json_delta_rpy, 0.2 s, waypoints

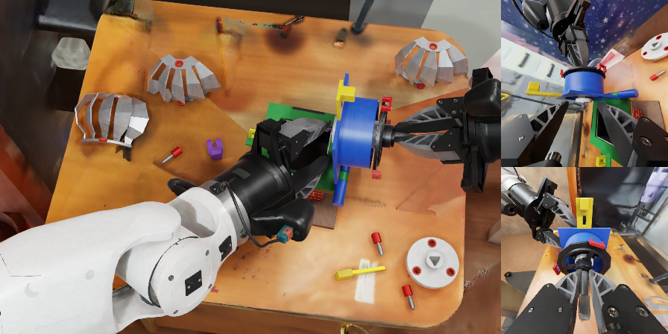R 445 -173 171, 19 82 -54, 97 -22 0, 12. L 437 -69 177, 61 -70 -37, -52 0 -85, 50. Camera 95 19 924, 39 -1 -92, -2 -100 0

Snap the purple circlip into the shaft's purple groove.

{"right": {"position": {"x": -0.1, "y": 0.1, "z": 0.0}, "rotation": {"roll": 0.0, "pitch": 0.0, "yaw": -0.1}, "grip": 0.00}, "left": {"position": {"x": -1.0, "y": 12.2, "z": 2.0}, "rotation": {"roll": 0.5, "pitch": 2.5, "yaw": 0.9}, "grip": 0.53}}
